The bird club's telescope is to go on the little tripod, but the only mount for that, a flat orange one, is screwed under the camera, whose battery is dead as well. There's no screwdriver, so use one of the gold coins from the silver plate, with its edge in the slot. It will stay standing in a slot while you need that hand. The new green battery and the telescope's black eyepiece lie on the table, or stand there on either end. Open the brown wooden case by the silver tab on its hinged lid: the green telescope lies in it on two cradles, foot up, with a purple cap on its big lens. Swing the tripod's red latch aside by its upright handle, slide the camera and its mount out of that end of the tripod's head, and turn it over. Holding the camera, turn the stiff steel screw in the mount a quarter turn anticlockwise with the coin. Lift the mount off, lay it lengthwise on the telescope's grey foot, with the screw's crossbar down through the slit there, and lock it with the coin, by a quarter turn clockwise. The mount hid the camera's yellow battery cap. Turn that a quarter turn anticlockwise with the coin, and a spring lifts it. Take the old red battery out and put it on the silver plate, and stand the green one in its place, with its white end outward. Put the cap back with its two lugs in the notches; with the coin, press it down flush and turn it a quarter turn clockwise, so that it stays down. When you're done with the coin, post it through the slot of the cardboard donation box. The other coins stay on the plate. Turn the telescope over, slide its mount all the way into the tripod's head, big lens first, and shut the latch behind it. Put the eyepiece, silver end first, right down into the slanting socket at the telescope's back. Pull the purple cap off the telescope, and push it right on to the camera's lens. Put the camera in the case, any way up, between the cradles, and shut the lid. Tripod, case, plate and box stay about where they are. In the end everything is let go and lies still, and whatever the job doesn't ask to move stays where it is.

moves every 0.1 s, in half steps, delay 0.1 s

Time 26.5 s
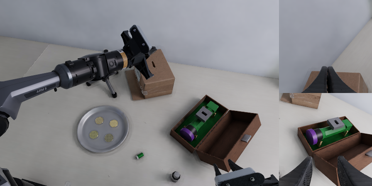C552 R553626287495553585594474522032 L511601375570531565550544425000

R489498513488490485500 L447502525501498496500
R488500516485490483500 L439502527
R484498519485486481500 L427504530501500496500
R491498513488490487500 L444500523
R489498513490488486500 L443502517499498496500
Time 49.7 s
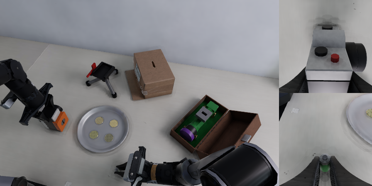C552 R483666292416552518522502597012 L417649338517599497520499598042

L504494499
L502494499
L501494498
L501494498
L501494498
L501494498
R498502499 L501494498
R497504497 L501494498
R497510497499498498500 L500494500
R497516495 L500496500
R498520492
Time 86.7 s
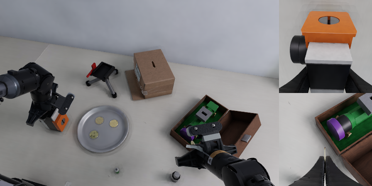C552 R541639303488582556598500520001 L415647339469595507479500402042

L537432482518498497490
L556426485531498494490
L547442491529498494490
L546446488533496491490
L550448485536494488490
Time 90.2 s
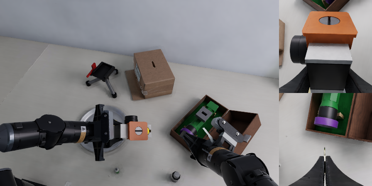C552 R541638305489584553575542449001 L485641317567568530505536407042

R491492505495538528500 L559524464464518481490
R491490505496542530500 L568518467464520472490
R493490506495540528500 L576504484467514463490
R493492506495538528500 L582492497469510454490
R493492504495538526500 L577484508477506452490
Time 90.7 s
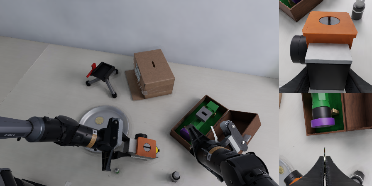C552 R541637306489584553550551430001 L493654309573568502496508400042

R493492504495538526500 L569480519483502453490
R485492506491538527500 L555482519492500463490
R477494506486536524500 L540488518498498469490
R458496507476528519500 L528494513503500479490
R444496509467522515500 L520502511504500484490
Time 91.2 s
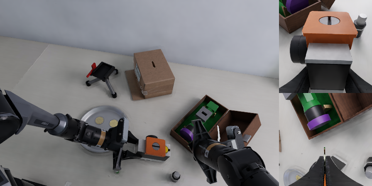C552 R540636307488586549519551416001 L501658310584554494496496400042

R432498508460518513500 L515502510505500488490
R425500508457514511500 L511504510504498493490
R422502504456514514500 L506502509
R428502501460512513500 L504500507
R442500499468510511500 L504500507
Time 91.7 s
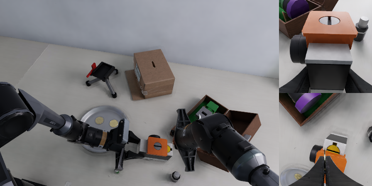C552 R528637310487596526504527404001 L503659310587549494494498400042

R451500496473508507500 L502500508
R458498497477506506500 L502500508
R462498496479504508500 L502500508
R465496495481504507500 L502500506
R468496496485504506500 L502500506
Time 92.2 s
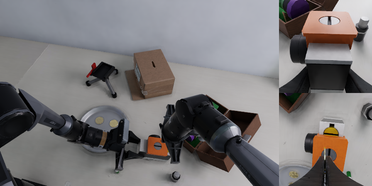C552 R520638312484598510498510401001 L503660310587549494494498400042

R474496495489502505500 L502500506
R476496494491502505500 L502500506
R474496495489502505500 L502500506
R472494497489502505500 L502500508
R478494496491500505500 L502500506
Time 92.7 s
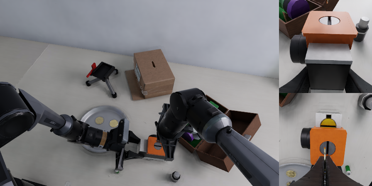C552 R517639312482598504495503400001 L503660311587549494495498400042

R484494494495500503500 L501500504
R488494493 L501500504
R488494495 L501500504
R488494495 L501500504
R488494495
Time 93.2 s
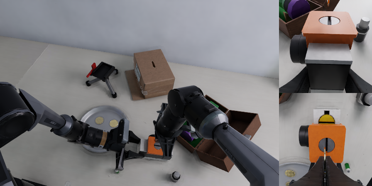C552 R515639312481598501494500400001 L503660311587549495495498400042

R490494494
R490494494
R491496496
R493496496
R493496496
R493496496
R493496496
R493496496
R495496497
R498498499
hold
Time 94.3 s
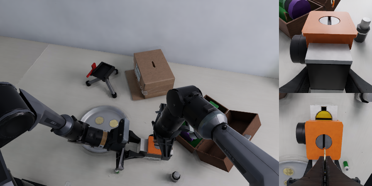C552 R514638312481598501495500400001 L504660311587549495496498400042

hold
R504502501
R509504504500502500500
R511510503
R513514503
R513516503500504500500
R511518503
R508518506
R503516505
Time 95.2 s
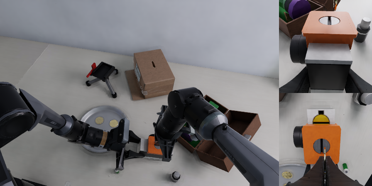C552 R516640311481598500493498400001 L504660311587549495496498400042

R501514504
R501512504
R503510503
R502508501
R502508501
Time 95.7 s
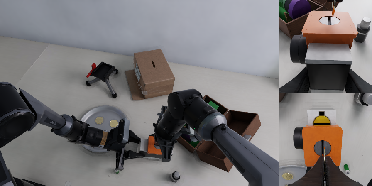C552 R516641311481598500493499400001 L504660311587549495496498400042

R502506501
R503506503
R501506504
R501506504
R503506503
R503506503
R503506503
R501504504
R502506501
R502504501
R502504501
R501504502
R502504501
R502504501
R502504501
R501502502
R501502502
R501502502
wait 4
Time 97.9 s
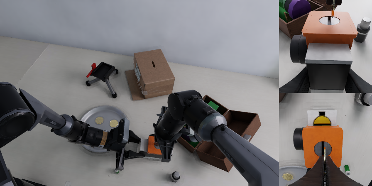C552 R516642311481598500493499400001 L504660311587549495496498400042

hold
R504502501
R505500503
R505500505
R503500505
R503498505
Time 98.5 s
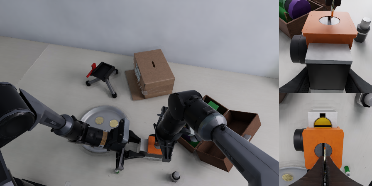C552 R516642311481598500493499400001 L504660311587549495496498400042

R502498506
R501496504
R501496504
R501496504
R501496504
R499496504
R499494504
R499496504
R499496504
R499496504
R499496504
R501496504
R501496504
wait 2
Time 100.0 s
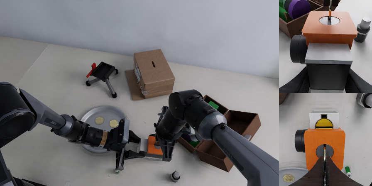C552 R516643312481598500493499400001 L504660311587549495496498400042

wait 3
R500500500
R498502499
R495504497500498500500
R495506497
R495508495
R495510495
R495510495500496500500
R496512493
R496514493
R496518493
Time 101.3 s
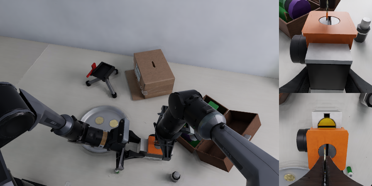C552 R516643313480598501493500400001 L504660311587549495496498400042

R494520493
R494522493
R500500500500500500500
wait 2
R498502499
R499500498
R503496497
R503494495
R502492493498500499500
R500494494
R498496492
R498496492
R498496494
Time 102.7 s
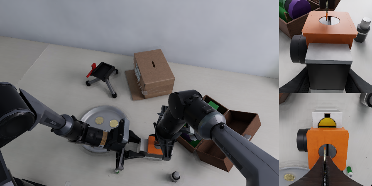C552 R516643313480598501494500400001 L504660311587549495496498400042

R498496494
R500496492
R500498492
R500498492
R500498492
R500498492
R500498492
R500498494
R501498496
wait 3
R499498498
R499498496
R499500496
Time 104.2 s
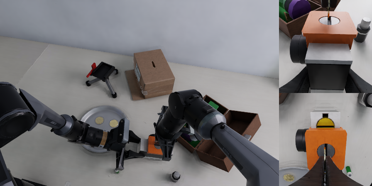C552 R516643312480598500493499400001 L504660311587549495496498400042

R501500496
R501502496
R501502496
R501504496
R501504496
R501504498
R501502498
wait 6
R499504498
hold
R500504500
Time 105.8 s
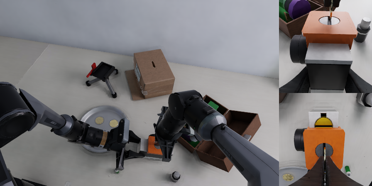C552 R516643312480598500493499400001 L504660311587549495496498400042

R501504502
R499506502501498502500
R499508502
R497508503
R497508503
